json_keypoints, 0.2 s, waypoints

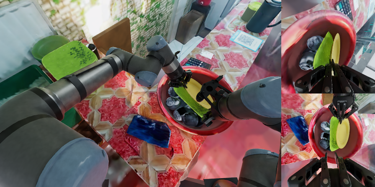R 326 -291 259, 25 -13 -96, 60 -76 26, 30. L 511 -256 178, -15 -59 -80, 19 -81 56, 5. Camera 145 0 765, 49 -3 -87, -5 -100 0
{"right": {"points": [295.8, -275.6, 373.9, 310.9, -271.9, 252.3, 340.7, -310.0, 265.1]}, "left": {"points": [528.7, -185.8, 274.0, 513.7, -266.2, 185.3, 508.9, -246.3, 171.5]}}

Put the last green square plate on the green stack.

{"right": {"points": [295.8, -275.4, 374.0, 311.1, -271.8, 252.4, 340.7, -309.7, 265.2]}, "left": {"points": [530.6, -130.3, 347.4, 523.4, -219.3, 266.6, 519.3, -204.5, 253.2]}}
